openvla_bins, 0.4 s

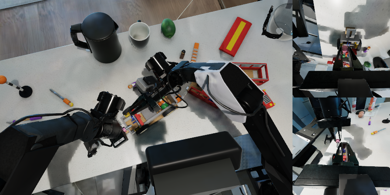R -46 45 674, -78 63 8, -53 -72 45, 9. L -84 118 690, 26 20 94, -54 -78 32, 15. Camera 816, 0 -27 -96

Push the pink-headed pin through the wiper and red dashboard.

128 130 131 132 128 126 0 128 128 128 128 128 128 0
